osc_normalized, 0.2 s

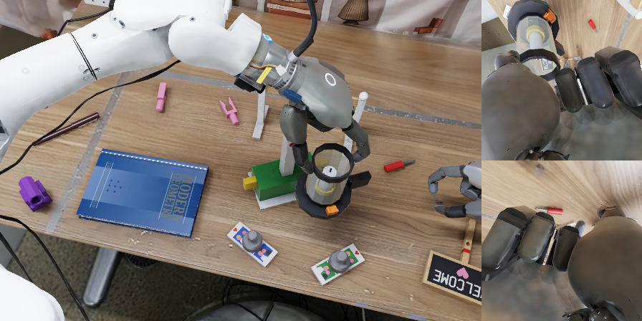R 495 -222 100, -9 50 -86, -97 -25 -5, 25, tips -43 -147 234, -40 -178 233, -11 -138 135, 9 -142 131, 21 -151 119. L 430 6 278, -16 -7 -98, 52 -85 -3, 61, tips -61 138 231, -64 214 230, -18 148 133, 0 151 127, 13 162 117. Camera 28 57 903, 51 11 -86, 20 -98 0

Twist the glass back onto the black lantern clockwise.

[0.000, 0.000, 0.000, 0.000, 0.000, 0.000, 0.41, 0.000, 0.000, 0.000, 0.000, 0.000, 0.000, 0.000, 0.000, 0.000, 0.000, 0.000, 0.000, 0.000, 0.000, 0.000, 0.020, 0.130, 0.063, -0.002, 0.003, 0.048, 0.62, 0.000, 0.000, 0.000, 0.000, 0.000, 0.000, 0.000, 0.000, 0.000, 0.000, 0.000, 0.000, 0.000, 0.000, 0.000]
